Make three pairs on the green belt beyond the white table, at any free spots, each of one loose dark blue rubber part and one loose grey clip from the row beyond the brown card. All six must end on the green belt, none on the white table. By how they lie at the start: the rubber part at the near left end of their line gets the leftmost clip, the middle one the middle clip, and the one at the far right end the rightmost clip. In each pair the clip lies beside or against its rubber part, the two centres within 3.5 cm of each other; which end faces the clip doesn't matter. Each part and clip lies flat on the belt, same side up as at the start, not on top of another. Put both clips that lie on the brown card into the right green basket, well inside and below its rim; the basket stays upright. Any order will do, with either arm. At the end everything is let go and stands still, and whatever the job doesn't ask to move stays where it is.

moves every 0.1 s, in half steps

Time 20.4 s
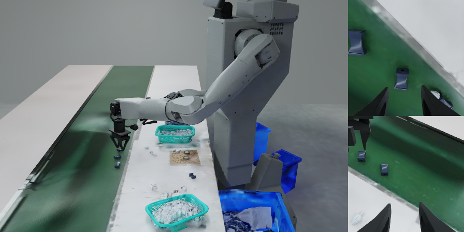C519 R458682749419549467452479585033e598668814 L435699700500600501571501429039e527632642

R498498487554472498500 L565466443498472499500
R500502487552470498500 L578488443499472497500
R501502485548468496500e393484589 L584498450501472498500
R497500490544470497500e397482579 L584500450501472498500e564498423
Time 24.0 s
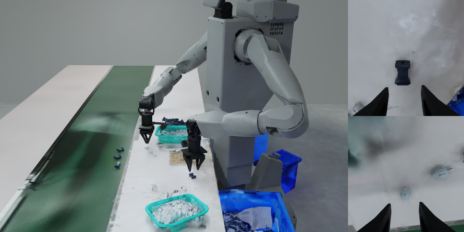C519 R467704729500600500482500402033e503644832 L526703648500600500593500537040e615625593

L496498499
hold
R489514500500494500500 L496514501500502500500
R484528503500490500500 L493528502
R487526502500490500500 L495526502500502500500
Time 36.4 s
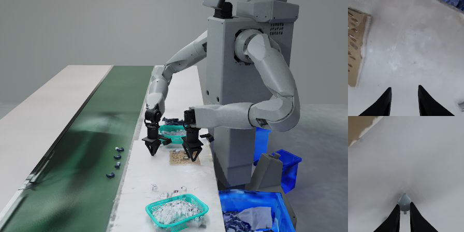C519 R476712707500600500443500418012e488638813 L524695660500600507539507408032e605617588

R502464501
R477430481497508501500
R454400458496512505500
R417414429495514507500
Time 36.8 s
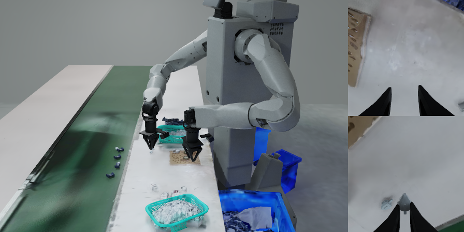C519 R471700703500600500439500421012e485635810 L524695660500600507539507408032e605617588

R404442408494514506500
R408476403494514504500
R418492409497512501500
R423500414497512501500e482486404
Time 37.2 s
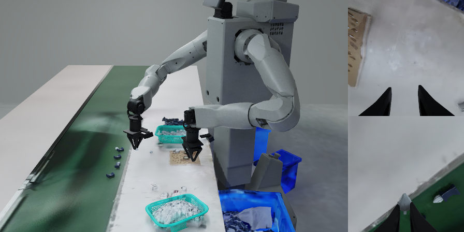C519 R453695686497600497431496427012e480633793 L524695660500600507539507408032e605617588

R421498414497512501500e484484403
R419490417497510503500
R423490419497510503500
R431496426497510501500
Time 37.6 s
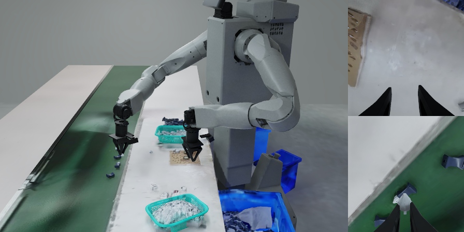C519 R439695673495600496427494432012e478631777 L524695660500600507539507408032e605617588

R435500427497510501500
R442500432497508501500
R447500436497508501500
R464502453498506499500
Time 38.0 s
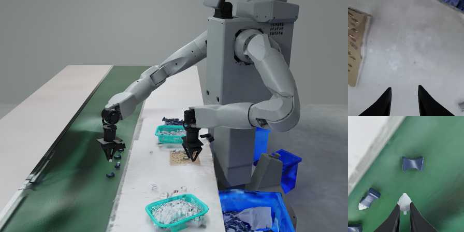C519 R427696662493600495423492437012e480628760 L524695660500600507539507408032e605617588

R476506466498504499500
R492522482
R496536492
R501540503
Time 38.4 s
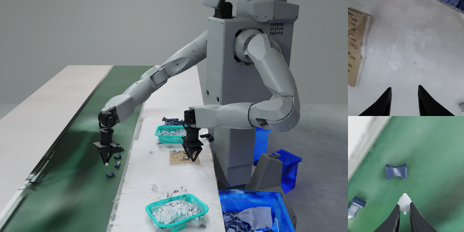C519 R423698656493600494422490438012e482627752 L524695660500600507539507408032e605617588

R505540504
R504530501
R503520497
R504510495
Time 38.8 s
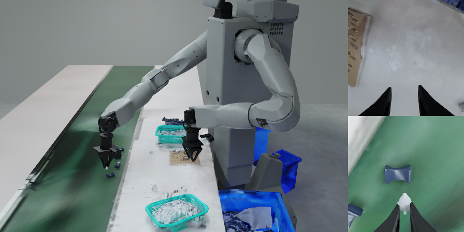C519 R423705657493600494421491439012e483629750 L524695660500600507539507408032e605617588

R503504497
hold
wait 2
R501512509506500494500
R502520513510500489500
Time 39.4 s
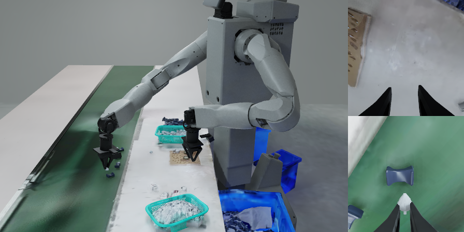C519 R423706658495600495421493438012e484628749 L524695660500600507539507408032e605617588

R500518513510500489500
R500512500504498495500
R498506493
R499510496
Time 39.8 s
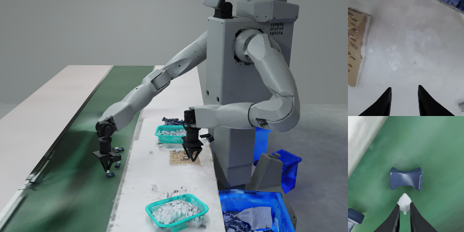C519 R423710660500600500422500438012e486628744 L524695660500600507539507408032e605617588

R501512498
R501510498
R501508498
R501508498500500500523
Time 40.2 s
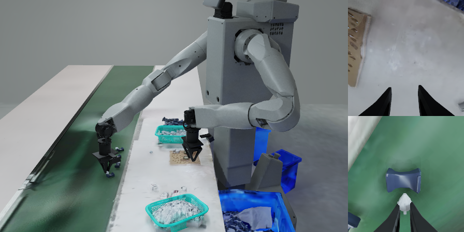C519 R423712660499600500422499438015e487628742 L524695660500600507539507408032e605617588

R503508499501500498523
R503504499501500498516
R503500497
R501498496
